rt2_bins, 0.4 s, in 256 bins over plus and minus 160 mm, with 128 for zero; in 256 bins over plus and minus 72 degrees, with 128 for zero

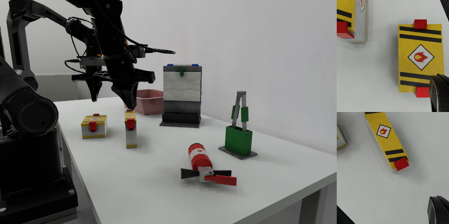R 212 -227 144, 34 25 -90, 62 -79 2, 0. L 199 62 120, -16 -41 -90, -93 37 0, 0. Camera -6 -723 243, 53 82 -22, 84 -55 0

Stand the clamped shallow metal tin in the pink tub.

0 128 128 128 128 127 128 254 127 128 128 128 128 127 255
